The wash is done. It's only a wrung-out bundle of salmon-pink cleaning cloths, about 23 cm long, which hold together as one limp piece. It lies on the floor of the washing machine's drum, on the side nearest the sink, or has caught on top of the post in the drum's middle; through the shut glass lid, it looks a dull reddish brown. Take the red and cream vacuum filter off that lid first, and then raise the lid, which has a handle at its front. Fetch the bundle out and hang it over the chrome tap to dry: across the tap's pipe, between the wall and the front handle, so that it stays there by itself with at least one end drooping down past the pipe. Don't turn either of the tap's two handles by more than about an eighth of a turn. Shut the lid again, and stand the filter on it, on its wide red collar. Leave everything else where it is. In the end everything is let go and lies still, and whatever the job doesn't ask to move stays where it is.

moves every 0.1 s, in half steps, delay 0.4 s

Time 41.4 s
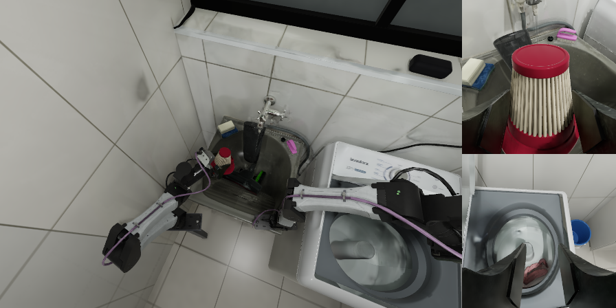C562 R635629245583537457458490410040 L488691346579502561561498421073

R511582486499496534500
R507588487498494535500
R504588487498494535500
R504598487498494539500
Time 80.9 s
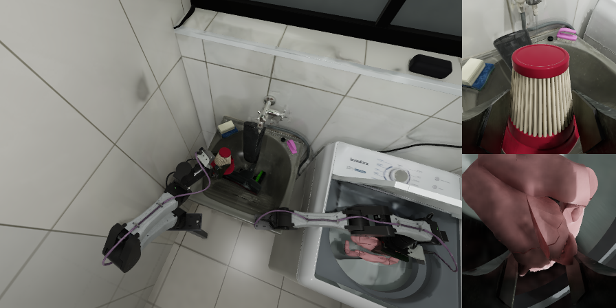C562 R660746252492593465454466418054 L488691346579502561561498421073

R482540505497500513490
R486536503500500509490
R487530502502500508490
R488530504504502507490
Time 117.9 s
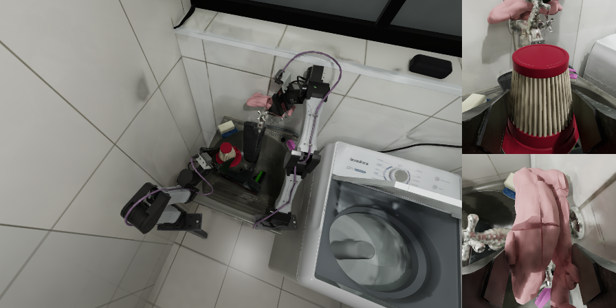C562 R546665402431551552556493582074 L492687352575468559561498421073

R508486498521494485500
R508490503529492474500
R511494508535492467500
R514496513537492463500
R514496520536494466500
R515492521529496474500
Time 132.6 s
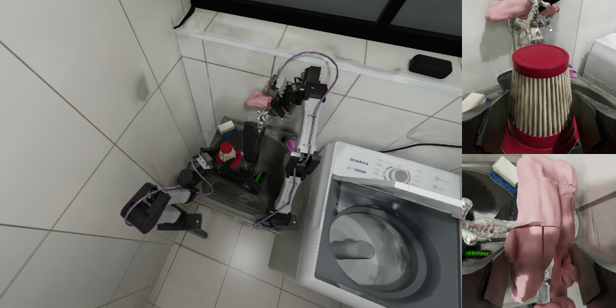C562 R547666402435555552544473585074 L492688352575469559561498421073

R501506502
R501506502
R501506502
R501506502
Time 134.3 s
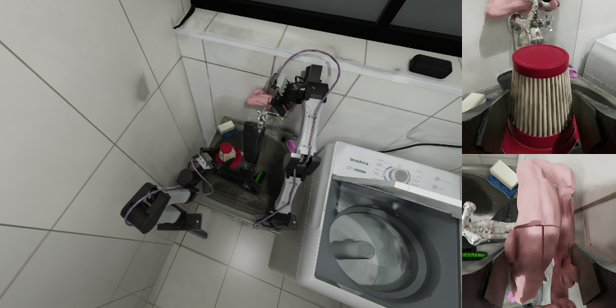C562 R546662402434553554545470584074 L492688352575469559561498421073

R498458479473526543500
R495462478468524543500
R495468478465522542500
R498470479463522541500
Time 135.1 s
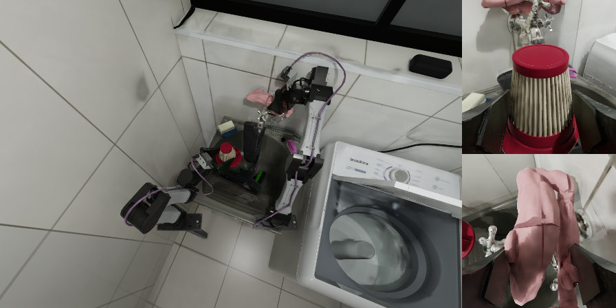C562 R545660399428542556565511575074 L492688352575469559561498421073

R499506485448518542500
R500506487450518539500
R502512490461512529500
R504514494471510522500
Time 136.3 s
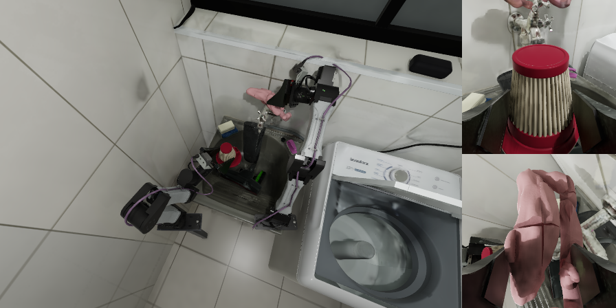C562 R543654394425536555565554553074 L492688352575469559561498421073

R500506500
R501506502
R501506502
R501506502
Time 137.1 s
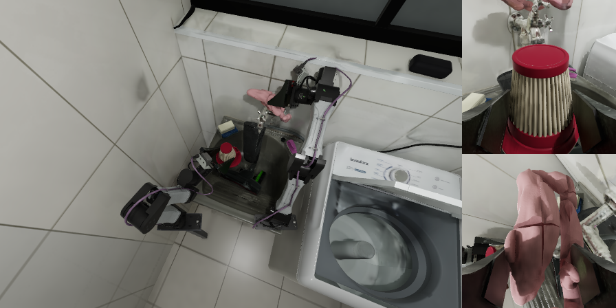C562 R544655393424536554564558551074 L492688352575469559561498421073

R502506504
R502504504
R502504504
R502504504
R503506505508498489500
R505510509518494482500
R506512512528490472500
R505510513536486466500
R503506514543484460500
R499502512546482459500
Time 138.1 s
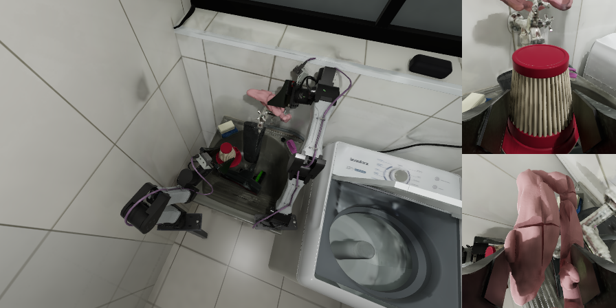C562 R544656394424536554564557552074 L492688352575469559561498421073

R497496511550478457500
R496490509553478455500
R496482509557478453500
R495480507559478452500
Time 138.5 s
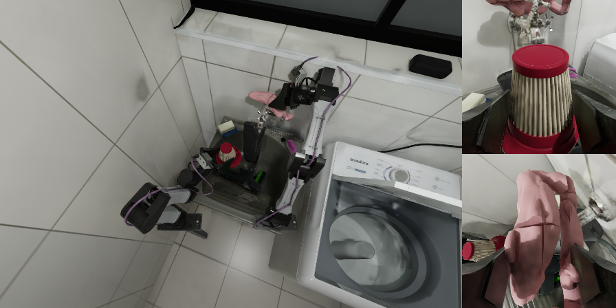C562 R546660396426540555568543559074 L492688352575469559561498421073

R492478502555478449500
R488474499551478447500
R487476502551478445500
R490480503549480446500
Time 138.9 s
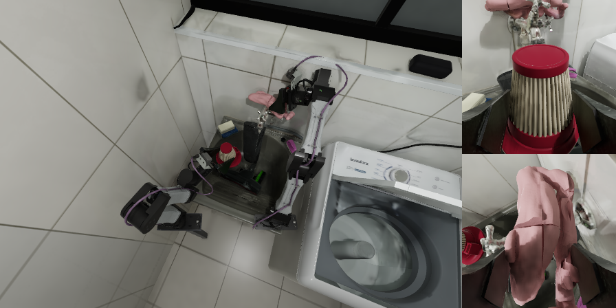C562 R548665400429543555567518572074 L492688352575469559561498421073

R492476502541484457500
R495476503535486459500
R496480505532488461500
R498484505530490462500
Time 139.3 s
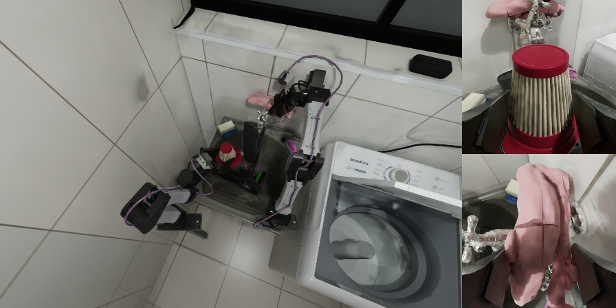C562 R547666401432548556562496579074 L492688352575469559561498421073

R500488504527494464500
R502492504521496467500
R503492505519498470500
R502488504515500477500
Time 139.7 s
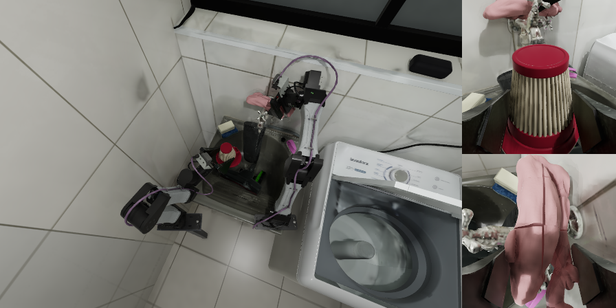C562 R546667402435551556555480581074 L492688352575469559561498421073

R499484498513500482500
R499478494512498485500
R496476493512498487500
R495476491510498488506
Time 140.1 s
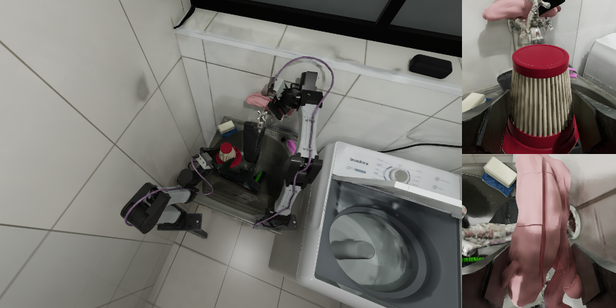C562 R546668403439554558551470581073 L492688352575469559561498421073

R495476491510498488500
R497476490511498490500
R498476492508498494500
R499478494507498496500
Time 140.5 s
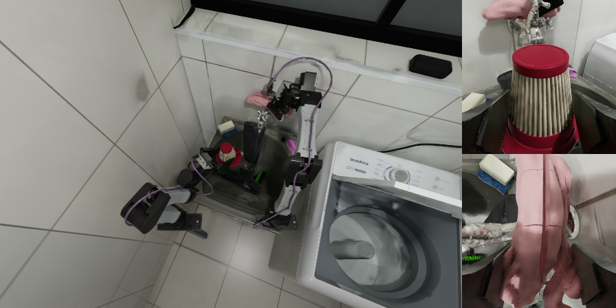C562 R546669403441555559550468580073 L492688352575469559561498421073

R498480496
R498482496
R498482496
R498482496
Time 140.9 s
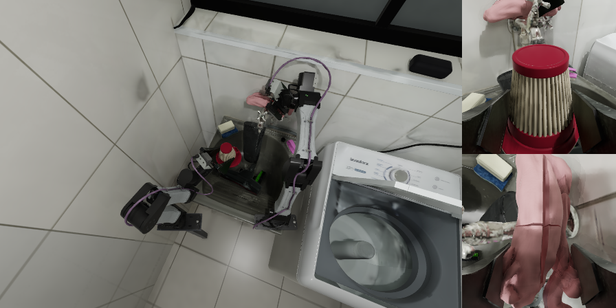C562 R546668403443557560548464580072 L492688352575469559561498421073

R497484499
R498486501
R499488503
R499492503
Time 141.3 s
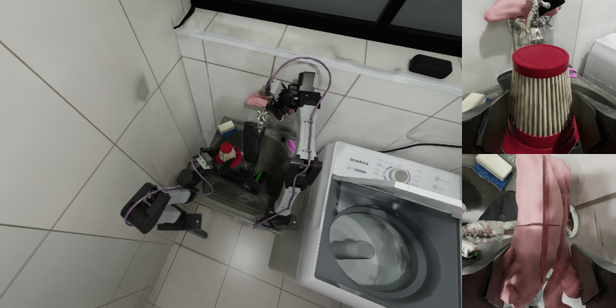C562 R546668402443557560547463580072 L492688352575469559561498421073

R498494501
R498496501
R498496501
R498496501
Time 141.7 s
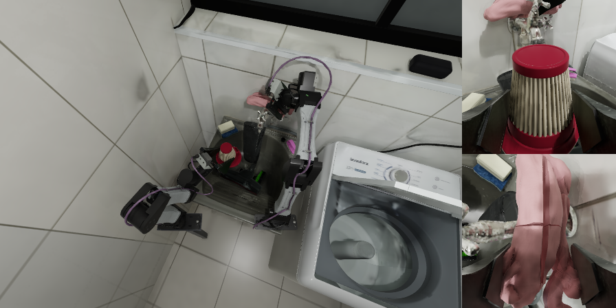C562 R546667402443556560547463580072 L492688352575469559561498421073

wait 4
R498478501500500509500 L498476514500496500490
R497458499498500514500 L495452530499492503490
R495456496496502522500 L493428544499490503490
R497484495483504529500 L490422555497488504490
R503522496470506533500 L490442559490486507490
R506534499464508536500 L493460562483486511490
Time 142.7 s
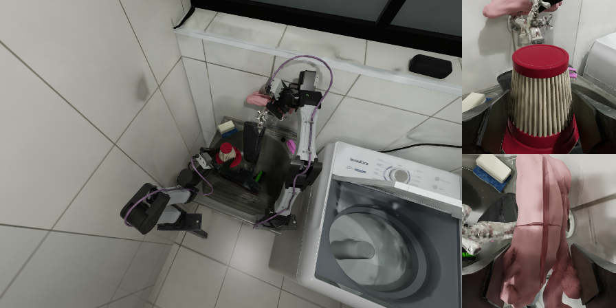C562 R545663402443554561547460579072 L492686352575469559561498421073

R504534500465508538500 L493458562483486511490
R504532498466506540500 L488448564485486510490
R504534503471506531500 L486468548488488508490
R503532505471506531500 L489466548490488507490
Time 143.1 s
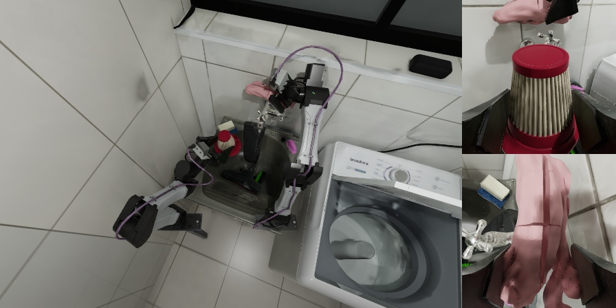C562 R544651400438545564551461577072 L491670358571464560565500424073

R503532505469506532500 L492464551488488508490
R505530506466508535500 L492442563492486506490
R509534509470508529500 L491460554494488505490
R506538508464508527500 L493474557490488507490
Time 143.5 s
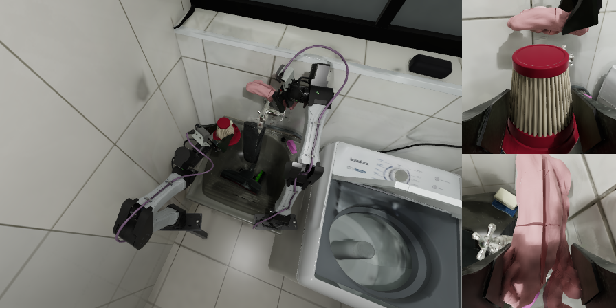C562 R544650398433541562557474578072 L490661366569468565568499427073

R505540509462510526500 L497482564487488509490
R505542506458512528500 L496460576488486508490
R507546505463510524500 L494468559492488506490
R507546505461510524500 L494470559492488506490
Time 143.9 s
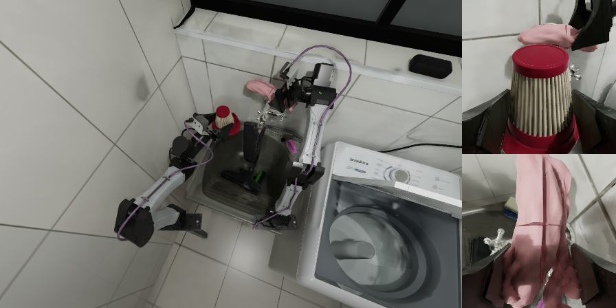C562 R544648397430537561561486578072 L490650371567467566570499429073

R508544507460512527500 L497474564490488507490
R508544507456512529500 L501462580488486508490
R509546509463510524500 L496476563490488507490
R509546509461510524500 L495478561491488505490
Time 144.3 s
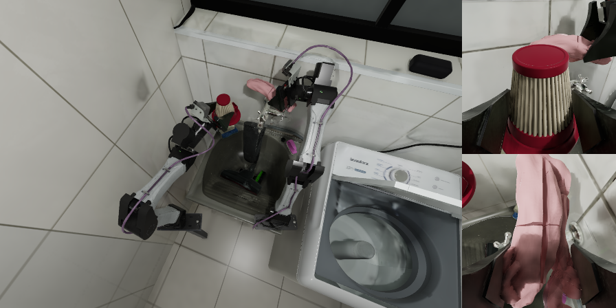C562 R544648396429536561564498577072 L491642378566469569572499431073

R508546507461510524500 L497486560489488505490
R508544507461510524500 L498482566491488505490
R509544509463510524500 L497484560491490505490
R509542509465508520500 L493492548492490506490
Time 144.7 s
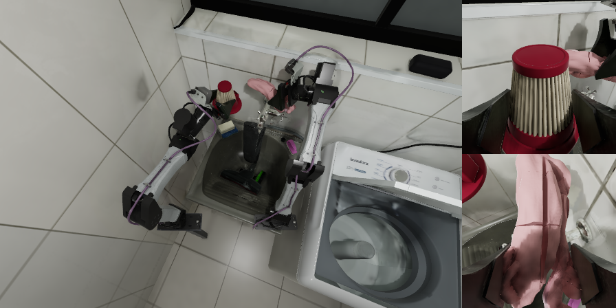C562 R544648395429536560567510574072 L492634386564470571574499433073

R509542509467508519500 L493496544492490506490
R509542509469508518500 L494500541494492505490
R509544509469506518500 L495502539493492504490
R510546511471506517500 L494504537493492504490
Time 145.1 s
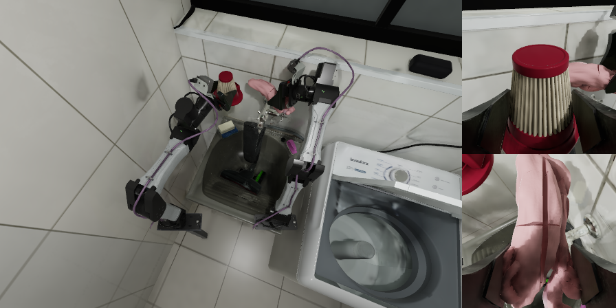C562 R543649394428536559568521570072 L493629393562472573576499435073

R510546511470506515500 L493504535493492504490
R510546511470506515500 L493500535496492505490
R508546512470506515500 L493500535496492505490
R511544512473506514500 L492504533496492505490
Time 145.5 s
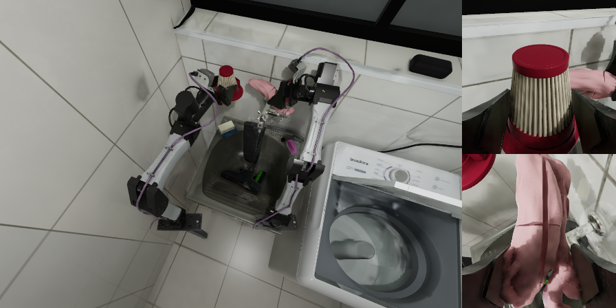C562 R543648394428536559569527567072 L493626396562473574576499435073

R511544512475504513500 L492510529495492503490
R512544514479504511500 L490514525495492503490
R510544515479504511500 L491514522495494503490
R509540513482502509500 L491514522495494503490
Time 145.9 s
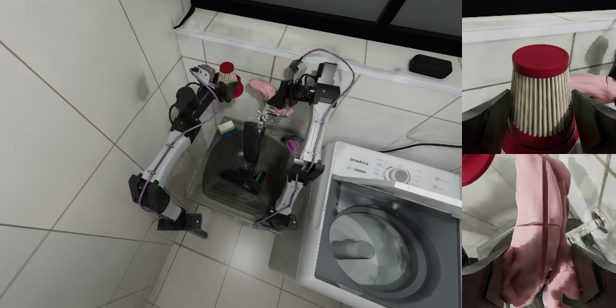C562 R543649393428537559569532565072 L494624398562473574577499436073

R505532509486502507500 L491514522495494503490
R502522504491500505500 L492512520495494503490
R500508500 L495506512
L497500504
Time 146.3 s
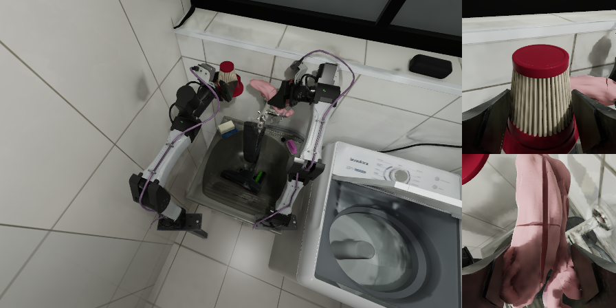C562 R544651394428537558569536563072 L494624398561473574577499436073

L498496501
L499496498
L499496498
hold
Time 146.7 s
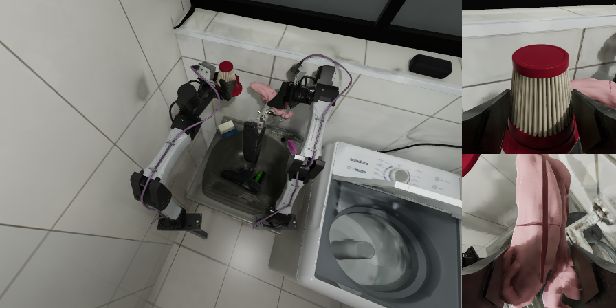C562 R545655395427539556568542560072 L493626401560476577579498438073

hold
hold
hold
R500496500
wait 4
R501498502511496490500
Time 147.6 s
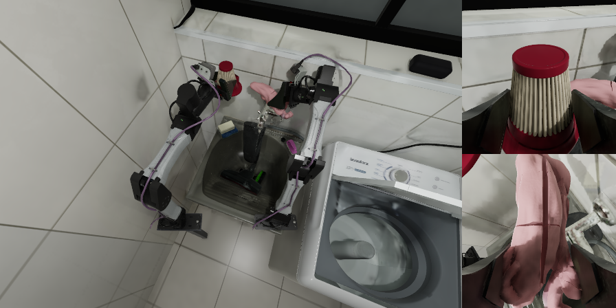C562 R545655395427538556568542560072 L493626401559476577579498439073

R501498506520490483500
R503498510531486473500
R502504513537484468500
R503510514538482465500
R504512516541482461500
R502510517544482458500
R499510516545480457500
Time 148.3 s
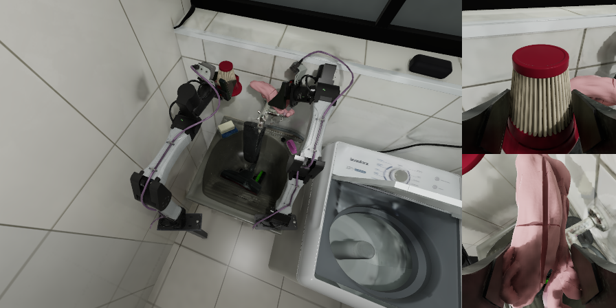C562 R545653395427537557568531567072 L493626401559476577579498439073

R499508516545480452500 L518498513
R500500513548482449500 L533496526
R497494513547482447500 L552504541
R498494510545484448500 L560522548
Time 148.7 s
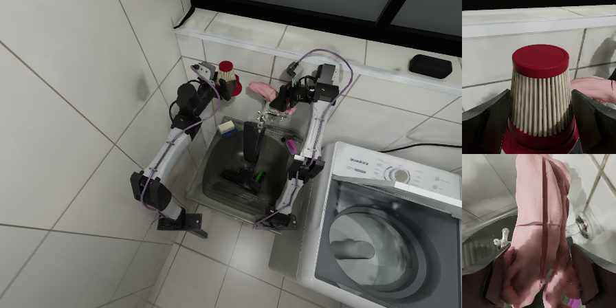C562 R546654398427538557564511576072 L493626401559476577579498439073

R502488508539488458500 L555534537
R503490505537490459500 L546538528
R503488505536494461500 L537532519
R500490504536496464500 L535526516
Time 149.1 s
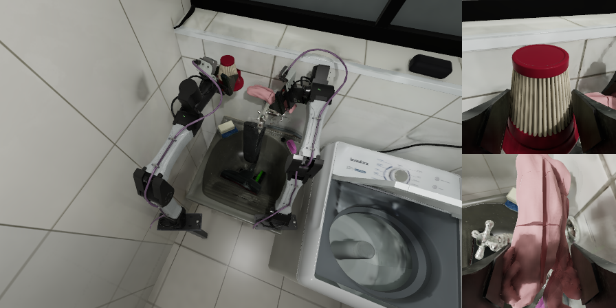C562 R545657400429543556556487582072 L495622405559473576579499439073

R499482507534496469500 L531522513
R502478508533498472500 L528520511
R503476510529500474500 L525518510
R501482506528500475500 L526516507
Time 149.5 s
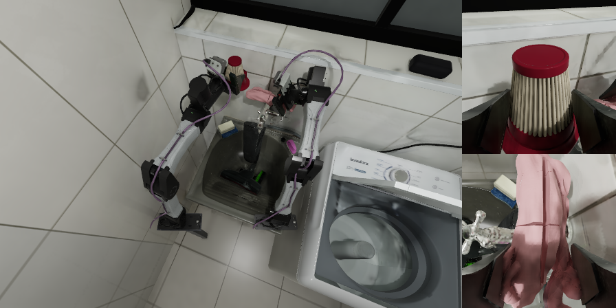C562 R545659401432547556548470583072 L501627409559476577579498439073

R501480506526500476500 L528516506
R501480506527500477500 L529520508
R503478505525500478500 L526522507
R502476504522502482500 L522522507
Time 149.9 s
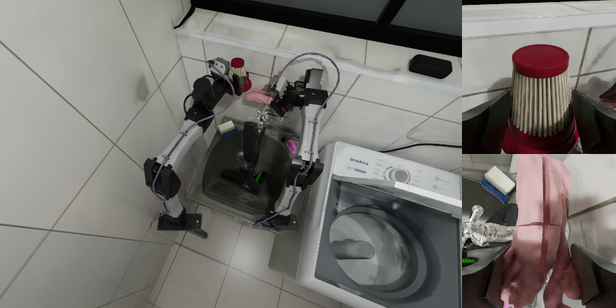C562 R545660401435548559543460581072 L503630410559477578579498439073

R501474502520502486500 L519520506
R500474500518502486500 L518520504
R497474499516502487500 L518522504
R497476499514502488500 L519522506
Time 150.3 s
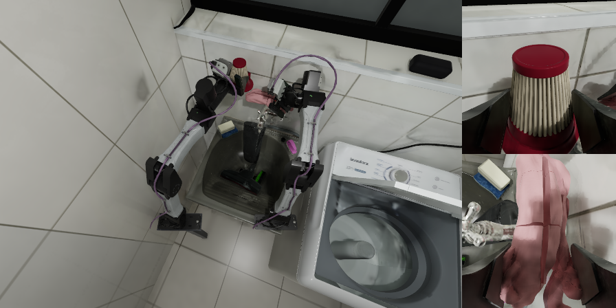C562 R545661402437549560540454579072 L505630410559476577579498439073

R497478499513500491500 L516524505
R503484501511500495500 L510522506
R504496503 L504516503
R505504504 L501506502
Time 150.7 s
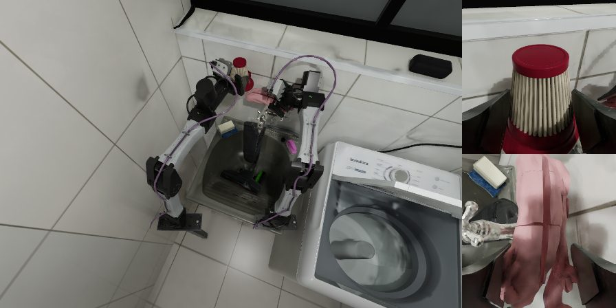C562 R545660402438549562539450578072 L506630410559475577579498439073

R502506504
R501504502 L499500498
R501504502
R501504502
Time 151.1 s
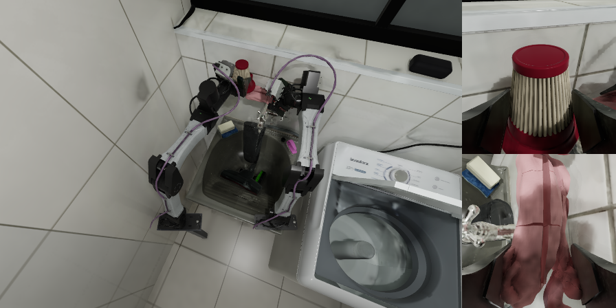C562 R545656401440547565537444574072 L507633411559476577579498439073

R501504502
R501504502
R501504502
R500504500
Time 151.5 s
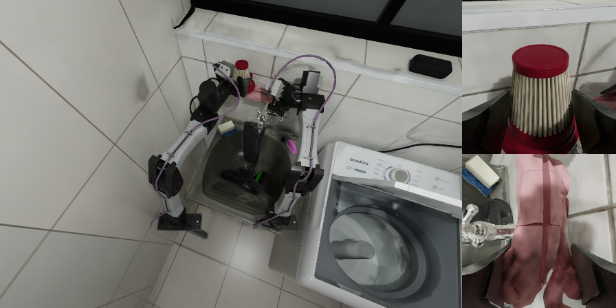C562 R545656402440547565537444574072 L507633411559476577579498439073

R500504500
R498504501
R498504501
R498504501
R500504500
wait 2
L499496498
R498504501 L499502498
L501508497
R498504501 L502510499
L503506496
L502500495
L502500495505502497490
L502500495
L502498495
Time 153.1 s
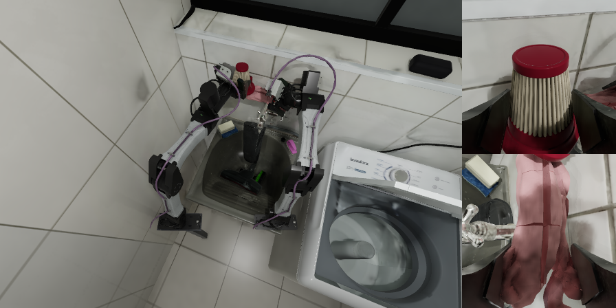C562 R545656402440547565537444574072 L508636412559478578579498439073

L501496493
L501498493
L501502493
L503498492
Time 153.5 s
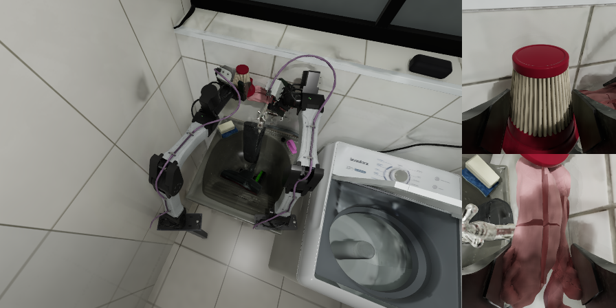C562 R545657402440547565537445574072 L508639412559478577579498439073

L503500492
L503500492
L503500492
L503502492
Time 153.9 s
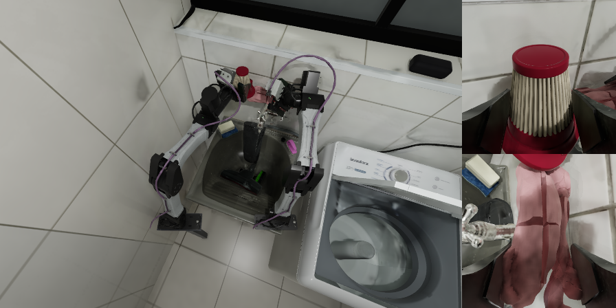C562 R545657402440547565537445575072 L508641412559477577579498439073

L503500492
L503498492
L503498492
L503500492
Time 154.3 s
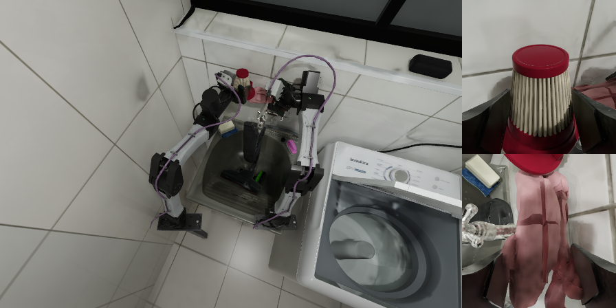C562 R545657402440547565537445575072 L508643412559477577579498439073

L503500492
L503496492
L501490493
L502488495
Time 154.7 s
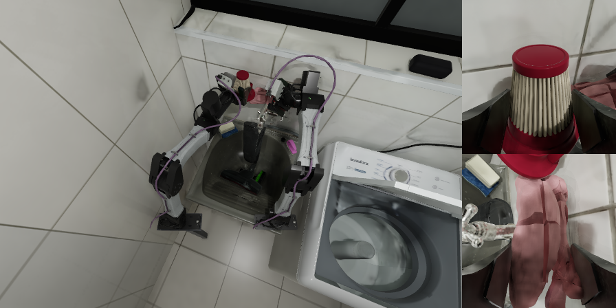C562 R545657402440547565537445575071 L509645411560477577579498439073

L502488495
L502488495
L502488495
L500490496
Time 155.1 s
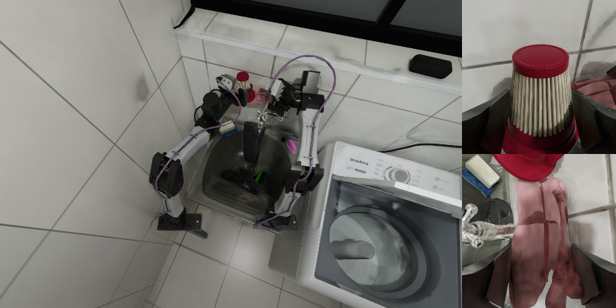C562 R545657402440547565537445575071 L509647411560477577579498438073

L500490496
L498490496
L498490496
L498492496
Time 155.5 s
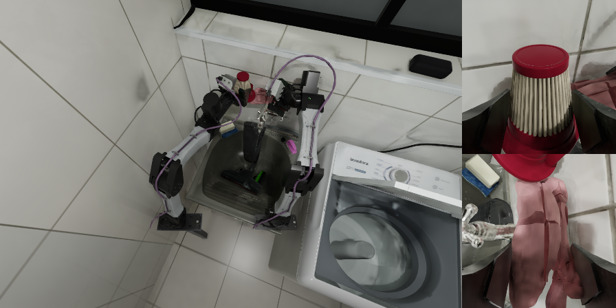C562 R545657402440547565537445575071 L509646411560477577579498438073

L498492496
L500492496
L498492496
L499494498
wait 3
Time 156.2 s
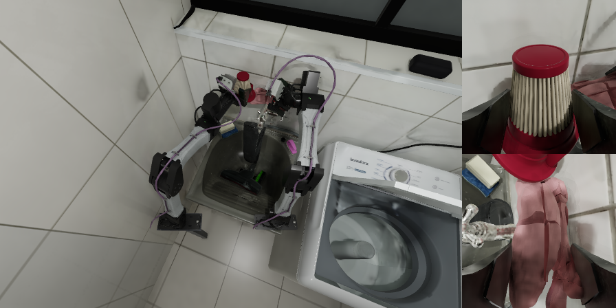C562 R545657402440547565537445575071 L509646411560476577579499438073

hold
R503504501497502499500 L502506499
R503510501494502501500 L502512499
R503510501494502501500 L502514499
R503514501492502502500 L503520501
R502514499493502504500 L501524502
R502510499493502504500 L501522502
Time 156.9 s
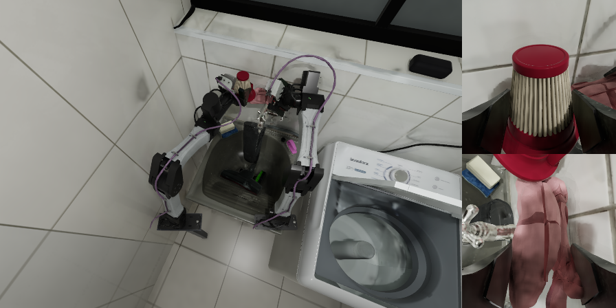C562 R545657402440547565537445575071 L509645411559475577579499438073

R500512500493500504500 L501526502
R500514500491500505500 L501528502
R500514500491502505500 L501526502
R501512497491502505500 L504526503
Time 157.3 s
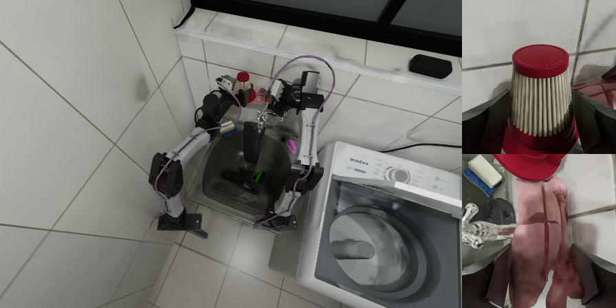C562 R545659402439548564537446576071 L509646410560475576579499438073

R501508497491502505500 L504526503
R501508497491502505500 L504526503
R502510499489502505500 L502532504
R502508499491502505500 L503534505
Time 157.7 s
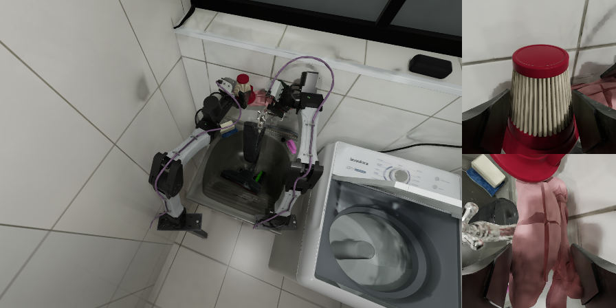C562 R544661402439549562537449577071 L509648410560475576579499438073

R502502499494502505500 L501530506
R504498498496502505500 L501532506
R504498498494502505500 L501534506
R504500498494502505500 L502536508
